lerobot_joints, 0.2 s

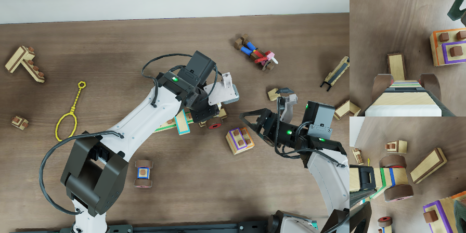R joints -16 74 34 -19 -51 24, 295 -192 119, 52 66 -55, -13 -57 -81, 74. L joints -39 114 92 -43 21 35, 339 -89 128, 10 -53 -84, -98 -22 3, 31. Camera 29 31 896, 35 -1 -94, -3 -100 0
{"right_j1.pos": -15.7, "right_j2.pos": 74.2, "right_j3.pos": 34.5, "right_j4.pos": -18.6, "right_j5.pos": -50.8, "right_j6.pos": 23.9, "right_grip.pos": 79, "left_j1.pos": -38.9, "left_j2.pos": 113.6, "left_j3.pos": 91.9, "left_j4.pos": -43.0, "left_j5.pos": 21.0, "left_j6.pos": 34.6, "left_grip.pos": 33}

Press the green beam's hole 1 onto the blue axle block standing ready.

{"right_j1.pos": -15.7, "right_j2.pos": 74.2, "right_j3.pos": 34.5, "right_j4.pos": -18.6, "right_j5.pos": -50.8, "right_j6.pos": 23.9, "right_grip.pos": 80, "left_j1.pos": -36.9, "left_j2.pos": 105.0, "left_j3.pos": 81.8, "left_j4.pos": -39.9, "left_j5.pos": 27.8, "left_j6.pos": 44.7, "left_grip.pos": 0}
